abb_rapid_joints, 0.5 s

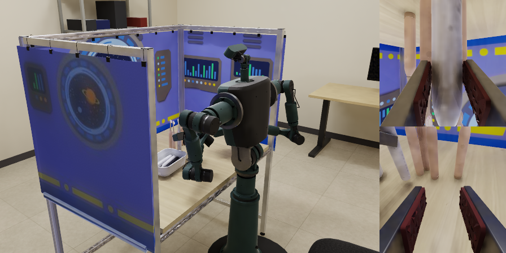R joints 86 -80 39 119 -41 -50 -138, 361 -205 122, 87 30 -39, 33 -94 1, 26. L joints -97 -109 163 -89 51 61 129, 461 -63 120, 80 -42 -43, 46 89 -1, 23. Camera -716 1440 885, 56 -76 -34, -81 -59 0
T_ROB_R: MoveAbsJ [86.2,-79.7,39.4,119.3,-41.1,-49.7,-137.9], vmax, fine, tool0;
T_ROB_R: g_MoveTo 25.9;
T_ROB_L: MoveAbsJ [-97.4,-108.7,162.7,-89.0,50.9,61.0,129.4], vmax, fine, tool0;
T_ROB_L: g_MoveTo 23.5;

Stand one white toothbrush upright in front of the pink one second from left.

T_ROB_R: MoveAbsJ [86.3,-79.7,39.6,119.1,-40.9,-49.8,-137.9], vmax, fine, tool0;
T_ROB_R: g_MoveTo 25.6;
T_ROB_L: MoveAbsJ [-92.6,-114.8,156.0,-86.5,53.6,55.7,137.1], vmax, fine, tool0;
T_ROB_L: g_MoveTo 0.0;
